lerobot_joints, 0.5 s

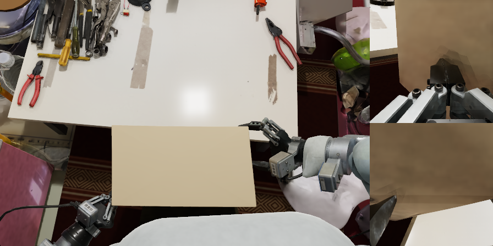R joints -96 39 50 133 -5 20 -61, 291 -126 130, 29 76 -58, 70 24 68, 101. L joints 129 -70 -49 -120 -28 -19 44, 223 171 64, 75 -63 -18, -62 -77 15, 0. Camera 104 25 901, 31 -2 -95, -5 -100 0
{"right_j1.pos": -95.5, "right_j2.pos": 39.3, "right_j3.pos": 49.8, "right_j4.pos": 132.6, "right_j5.pos": -4.5, "right_j6.pos": 19.7, "right_j7.pos": -60.6, "right_grip.pos": 100, "left_j1.pos": 128.6, "left_j2.pos": -70.1, "left_j3.pos": -48.5, "left_j4.pos": -119.9, "left_j5.pos": -28.0, "left_j6.pos": -19.5, "left_j7.pos": 44.2, "left_grip.pos": 0}

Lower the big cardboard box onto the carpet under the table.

{"right_j1.pos": -102.5, "right_j2.pos": 50.8, "right_j3.pos": 46.0, "right_j4.pos": 130.5, "right_j5.pos": -22.5, "right_j6.pos": 32.5, "right_j7.pos": -50.5, "right_grip.pos": 100, "left_j1.pos": 122.0, "left_j2.pos": -68.3, "left_j3.pos": -43.3, "left_j4.pos": -113.3, "left_j5.pos": -26.2, "left_j6.pos": -14.8, "left_j7.pos": 44.0, "left_grip.pos": 0}
